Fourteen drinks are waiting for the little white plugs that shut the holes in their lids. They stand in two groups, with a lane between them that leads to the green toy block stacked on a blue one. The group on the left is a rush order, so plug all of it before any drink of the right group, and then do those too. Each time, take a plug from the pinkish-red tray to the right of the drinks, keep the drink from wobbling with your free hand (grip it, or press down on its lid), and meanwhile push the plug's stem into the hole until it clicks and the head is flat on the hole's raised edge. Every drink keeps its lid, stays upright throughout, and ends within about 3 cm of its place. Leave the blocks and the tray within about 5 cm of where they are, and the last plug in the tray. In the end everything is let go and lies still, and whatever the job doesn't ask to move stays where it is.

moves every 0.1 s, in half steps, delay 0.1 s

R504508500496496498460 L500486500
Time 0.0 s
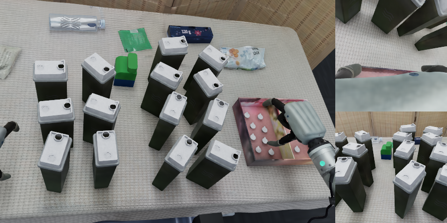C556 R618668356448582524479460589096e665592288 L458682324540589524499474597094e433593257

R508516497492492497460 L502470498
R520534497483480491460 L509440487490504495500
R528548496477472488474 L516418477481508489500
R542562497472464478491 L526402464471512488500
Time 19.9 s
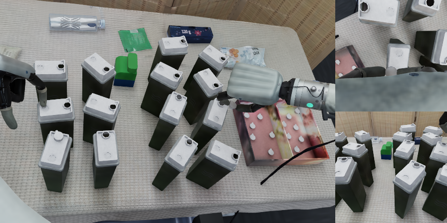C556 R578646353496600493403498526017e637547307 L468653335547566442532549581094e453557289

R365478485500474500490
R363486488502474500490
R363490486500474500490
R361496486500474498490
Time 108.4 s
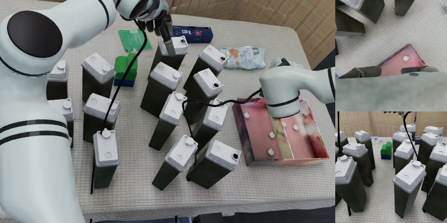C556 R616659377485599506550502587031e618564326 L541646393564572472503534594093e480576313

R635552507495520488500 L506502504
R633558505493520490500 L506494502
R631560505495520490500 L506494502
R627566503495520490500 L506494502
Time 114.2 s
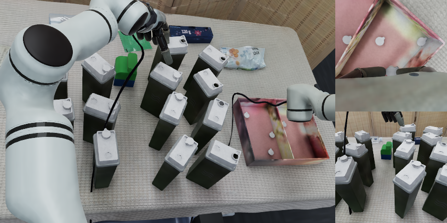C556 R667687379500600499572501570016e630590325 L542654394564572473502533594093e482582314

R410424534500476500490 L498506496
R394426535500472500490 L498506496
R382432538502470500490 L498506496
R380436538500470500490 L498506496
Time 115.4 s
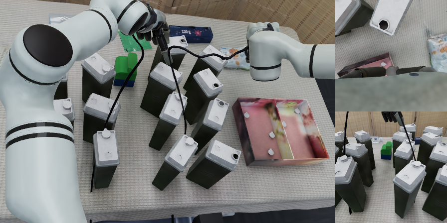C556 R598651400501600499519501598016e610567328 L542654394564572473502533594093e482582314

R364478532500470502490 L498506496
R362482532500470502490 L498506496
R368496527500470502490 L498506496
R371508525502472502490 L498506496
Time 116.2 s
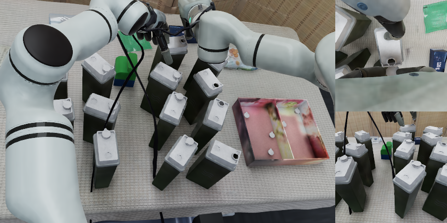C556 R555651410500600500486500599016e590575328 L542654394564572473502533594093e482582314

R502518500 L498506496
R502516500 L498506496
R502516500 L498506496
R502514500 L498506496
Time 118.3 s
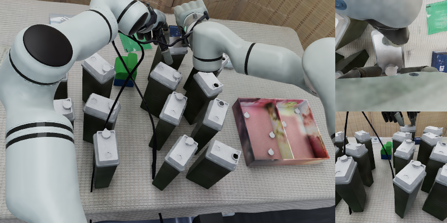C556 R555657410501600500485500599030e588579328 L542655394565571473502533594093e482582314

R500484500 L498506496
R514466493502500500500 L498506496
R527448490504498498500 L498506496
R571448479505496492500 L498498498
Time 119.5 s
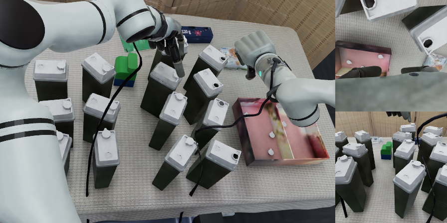C556 R601655387516599505471499596031e626564323 L549644375561571465514534593093e475567309

R615556456505488486500 L540482381504528500500
R613566456505490488500 L542486379504530502500
R607572454505490488500 L544488379502528500500e493474484
R605580457505490486500 L544498379502528500500e495490492
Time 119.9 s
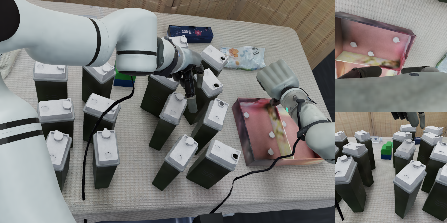C556 R623667378524597510463499593031e642574318 L557642350553571455530534589093e471559305

R600584461503490488500 L542504379502528502500
R578586468503492490500 L539510393502524502500
R560582476503492492500 L534516409500520500500
R527562488502494496500 L522518442500514500500
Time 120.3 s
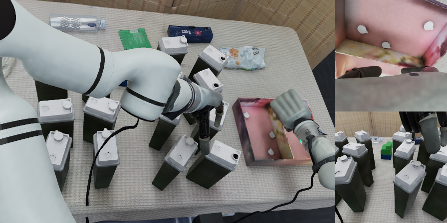C556 R642685370530595514458500591031e650588311 L564644327544572447544534583093e471560305

R514540497 L514516467500508500500
R498516506 L507508487
R500502504 L506500494
R500496506 L504496500
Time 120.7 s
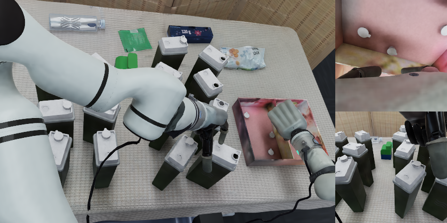C556 R644693369531594514457501590031e651596310 L566647320541572445548534581093e472564307

R500496506 L504496500
R500494506 L504496500
R500496504 L502496498
R500496504
R500496504
hold
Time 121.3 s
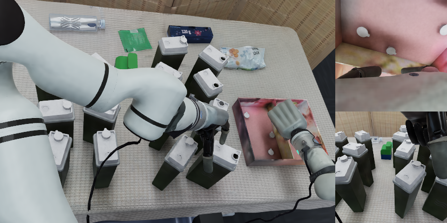C556 R644692369531594514456501590032e651597310 L567647320541572445549534581093e472564307

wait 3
R500510500 L500504500
R500522500 L500506500
R498540496 L500512500
R498550496 L498518502
R498550494 L498520502
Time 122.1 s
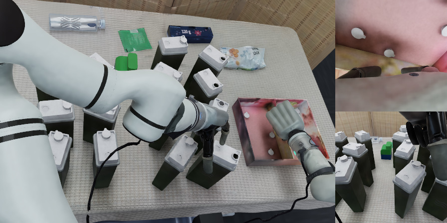C556 R645697370531594515456500590032e650601309 L567648320542572444549534580093e472565308

R498546494 L498522502
R498536494 L498520500
R498526496 L496518500
R498516496 L496516502
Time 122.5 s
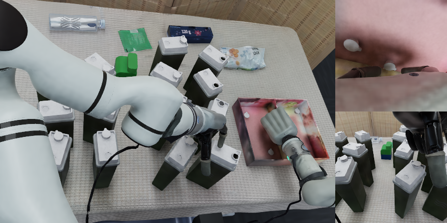C556 R644704370531594515456500590032e648608308 L567651320542572444549534580093e472569309

R498512496 L498516502
R498508496500500500491 L498510502
R498506496500500500491 L498506502
R498504496498500500482 L498504502
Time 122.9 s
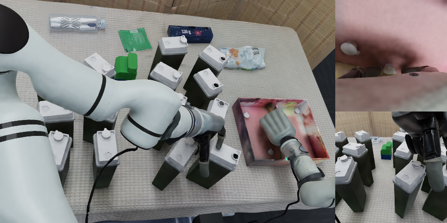C556 R644706370531594515456500590030e647609308 L567653320542572444549534580093e472571309

R500502496498500500483 L498504502
R500502498500500500489 L496502502
R500502498500500500490 L496502502
R500502498500500500495
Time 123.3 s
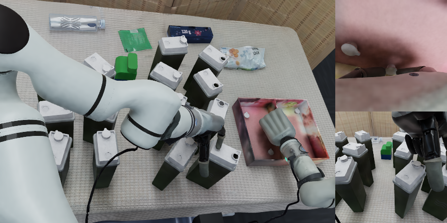C556 R644706370531594515456500590016e647609308 L567654320542572444549534580093e472571310

R498502498500500500495
R498494498500500500495 L500504500
R500482498 L500508500
R502456502 L498508500
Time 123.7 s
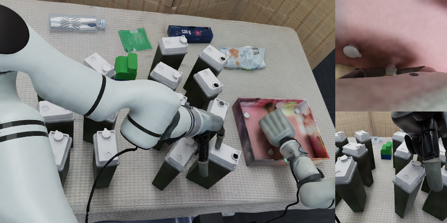C556 R644706369531594515456500590016e648608308 L567654320541572445549534580093e472572310

R504436506 L496506498
R504430506 L496506498
R504432504 L496508498
R502460504 L496506498
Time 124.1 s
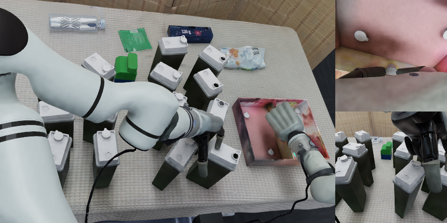C556 R644694369531594515456500590016e650599310 L567655320542572445549533581093e471573310

R502486504 L496506498
L496506496
L496506496
L496506496
L496506496
L496506496
L496506496
R498484500500498500490 L496506496
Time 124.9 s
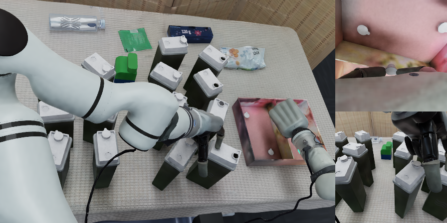C556 R644691369531594515456500590016e651594310 L567655320542572445549533581093e471573310

R496470498 L496506496
R475442482500482500490 L496506496
R451422465500468500490 L496506496
R430416449500454500490 L496506496
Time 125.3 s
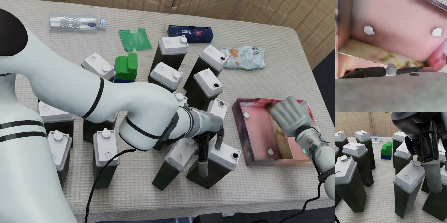C556 R640683366530594517448501586016e652587310 L567655320542572445549533581093e471573310

R415418438502446500490 L496506496
R409422428502442500490 L496506496
R407426428500440500490 L496506496
R407430428500440498490 L496506496
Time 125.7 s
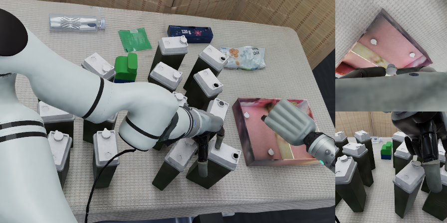C556 R621667353520594528419500559016e653572307 L567655320542572445549533581093e471573310

R405432428502440498490 L496506496
R402438425500438500490 L496506496
R402440425500438498490 L496506496
R409456430502442498490e473448490 L496506496
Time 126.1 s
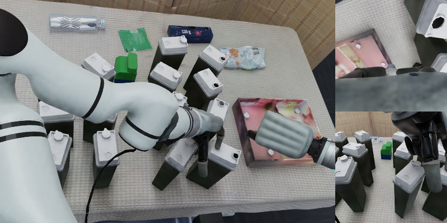C556 R601653337506594533402500518016e649558305 L567655320542572445549533581093e471573310

R417470438502448500490e478466496 L496506496
R447502460502464498490 L496506496
R468526478502480500490 L496506496
R487534491498492500490 L496506496
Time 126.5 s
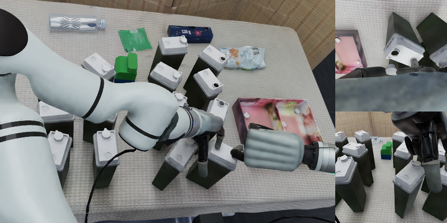C556 R587650326496594535401501487016e645553306 L567655320542572445549533581093e471573310

R494524496 L496506496
R500518500 L496506496
R500516498 L496506496
R500514500 L496506496
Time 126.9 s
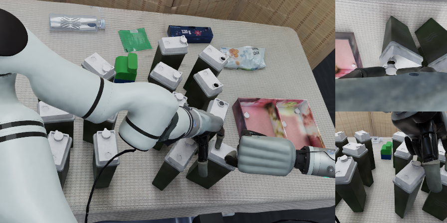C556 R586655325495594534401500485016e645558309 L567655320542572445549533581093e471573310

R500512500 L496506496
R500512500 L496506496
R500512500 L496506498
R502512498 L496506498
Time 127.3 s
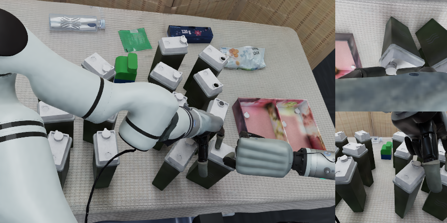C556 R586657326495594534401500485016e646560310 L567655320542572445549533581093e471573310

R504512498 L496506496
R504508498 L496506496
R504506498 L494506498
R504504498 L494506498
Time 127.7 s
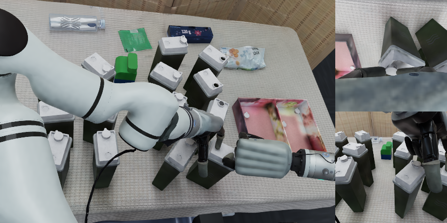C556 R586658325494594534401499485016e646562310 L567655320542572445549533581093e471573310

R504504498 L494506498
R504504498 L496506498
R504506498 L496506498
R504504498 L494506498
R504504498 L494506498
R502502500500500498525 L496506498
R500498500500500498525 L496506498
R500498500500500498515 L494506498
R502498504500500498505 L494506498
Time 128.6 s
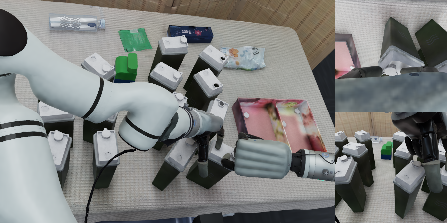C556 R586658325495594534401500485030e646561310 L567655320542572445549533581093e471573310

R498486502 L496506498
R498480502 L496506498
R506466506498504500500 L494506498
R517452513496508500500 L494506498
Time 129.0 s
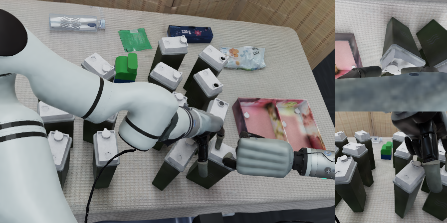C556 R586656325496594533401501485031e645558309 L567655320542572445549533581093e471573310

R550464533490520501500 L498498498
R577480547482532499500 L500492500
R598512557476540498500 L500470504500498500500
R603532561474542500500 L503448510500496500500
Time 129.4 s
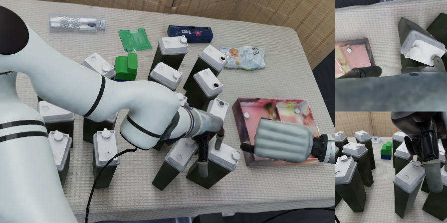C556 R598651332501598521400500504031e644552305 L566653320542572444548534581093e472571309

R602554555474540500500 L515438537502480498500
R596564551474538502500 L523438565504464498500
R592574548474538506500 L521470577504460500500
R589580546476538508500 L521500573502462500500
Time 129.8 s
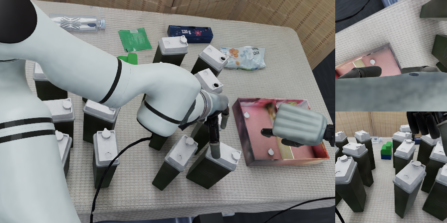C556 R619663343503600499406503533031e647560308 L569643330552572454533533588093e476563309

R583588540479536510500 L513524545498476502500
R577590541481532509500 L508530522498490502500
R554588530486524507500 L503518508
R536584524492516505500 L502506502
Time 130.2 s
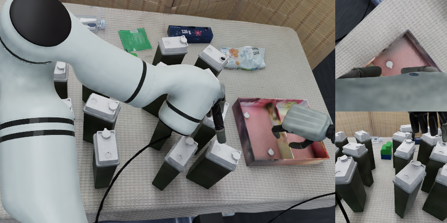C556 R637680351495598482417506556031e651578311 L571647338558572462519534592093e483566312

R515562509494508504500
R504540504
R496518502
R494504502
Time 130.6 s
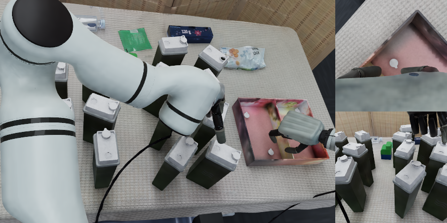C556 R641692353493598479420507560031e652591310 L571647339558572462518534592093e483567312

R494498502
R494498502
R496496502
R496496502
R496498502
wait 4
R500510500 L500502500
R500522500 L500506500
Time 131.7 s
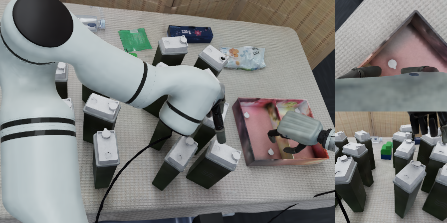C556 R641692353492598480420506560031e652593309 L572647339558572462519534592093e483567312

R500538498 L498512500
R500548498 L498516500
R500548496 L498520500
R500542496 L498520500
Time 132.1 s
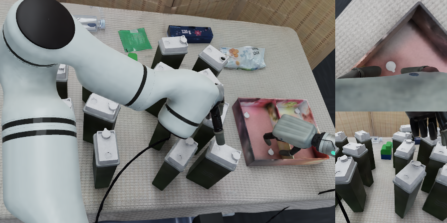C556 R640700354492598480420506560031e651600308 L572649338558572462519534592093e483569312

R500532498 L498518500
R500524498 L498516500
R502516498 L498514500
R502510498 L496512502
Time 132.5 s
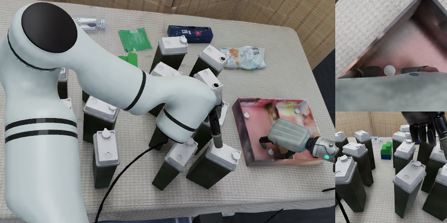C556 R640705354492598480420506560031e650607306 L572652338558572462519534592093e484571313

R502506498500500500491 L498508502
R500504496500500500491
R500502496500500500482
R500502498498500500483
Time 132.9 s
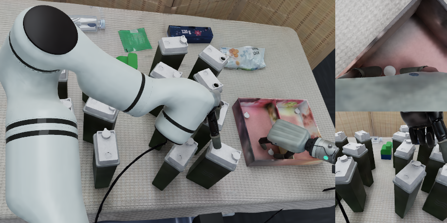C556 R640706354492598480420506560023e650609305 L572654338558572462519534592093e484573313

R502500500500500500489
R502500498500500500494
R500502496500500500494
R500492498500500500494 L500504500
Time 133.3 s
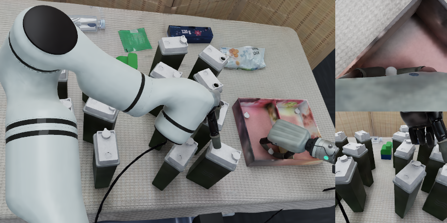C556 R640706353492598480420506560017e650608305 L572654338558572462519534592093e484573313

R500482500 L500506500
R502456504 L498506498
R502438504 L496506498
R504430506 L496508498
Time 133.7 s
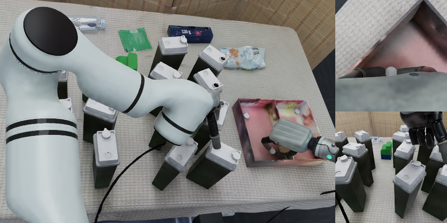C556 R640701353491597479420506560017e651602307 L572654339559572462519534592093e484573314

R502434504 L496508496
R502462502 L496506496
R502486502 L494506496
L494506496
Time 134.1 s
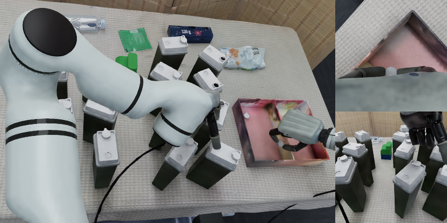C556 R640691353491598480420505560017e652591310 L572654339559571462519533592093e483574314

L494506496
L496506498
L496506498
L496506498
L496506498
L496506498
R500486500 L496506498
R498474500 L496506496
R478448504 L496506496
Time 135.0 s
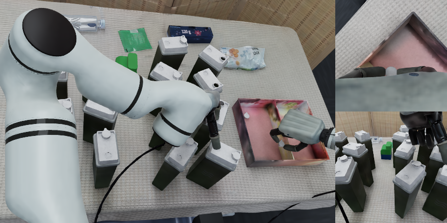C556 R640689353492598480420506560017e651588310 L572655338559571462519533592093e483574314

R458428505500502500490 L496506498
R431412513 L496506498
R413410514500504500490 L496506496
R399410515500506502490 L496506496
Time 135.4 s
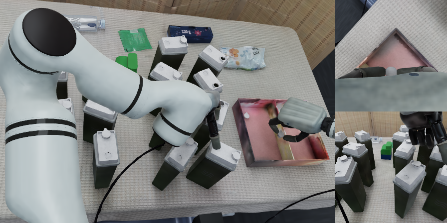C556 R630675354492598480421506561017e647571312 L572655338559571462519533592093e483574314

R397416515 L496506496
R393422518500504502490 L496506496
R391424518 L496506498
R387432516502504500490 L496506498
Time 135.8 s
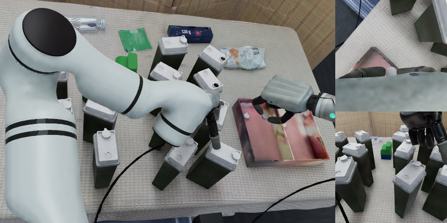C556 R608658357490597480423506563017e638552310 L572655338559571462519533592093e483574314

R383438516 L496506496
R391460512498504502490 L496506496
R405480513 L496506496
R438512506 L496506496
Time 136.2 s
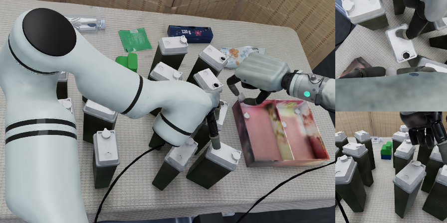C556 R587648361490598481425505566017e629542308 L572655338559571462519533592093e483574314

R460534501 L496506496
R486536497 L496506498
R494526498 L496506498
R498518500 L496506496
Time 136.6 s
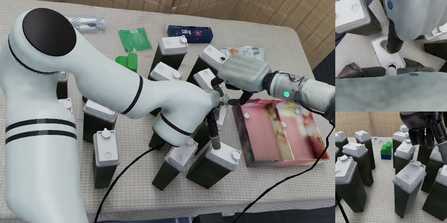C556 R580653361490598480424505565017e625545313 L572655338559571462519533592093e483574314

R498516500 L496506496
R498514500 L496506496
R500514500 L496506498
R500514500 L496506498
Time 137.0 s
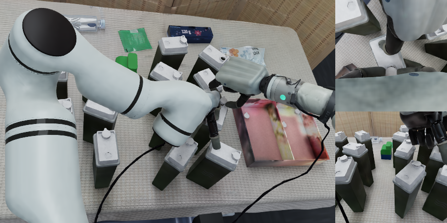C556 R580655361490598480424505565017e624547315 L572655338559571462519533592093e483574314

R500512502 L496506496
R502512498 L496506496
R504512496 L496506496
R502508496 L496506496
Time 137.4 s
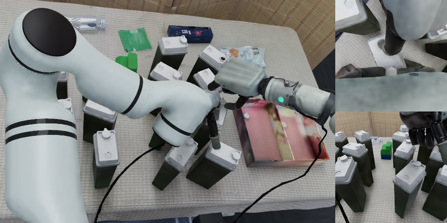C556 R580657361490598481424505565017e624549316 L572655338559571462519533592093e483574314

R502504498 L496506498
R502504498 L496506498
R502504498 L496506496
R502504498 L496506496
R502504498 L496506498
R502504498 L496506498
R502504498 L496506496
R500500500500500498524 L496506496
R500498500500500498525 L496506496
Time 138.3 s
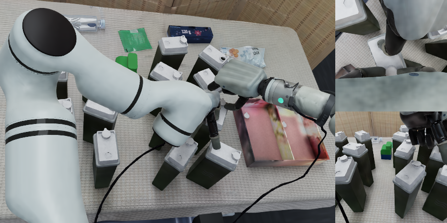C556 R580658361489598481425504565017e624550317 L572655339559572462519533592093e483574314

R500496500498500498514 L496506496
R502498498498502500506 L498506494
R502492498 L497506492
R500486500 L497506492
